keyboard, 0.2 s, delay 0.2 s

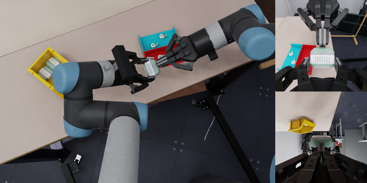R 78 778 281, -87 38 -32, 35 0 -94, 1. L 30 803 263, 74 61 27, 35 -1 -94, 51. Camera 980, 0 97 23, 100 0 0

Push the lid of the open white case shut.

R> d1 r3 w2 z40 L> a1 x17
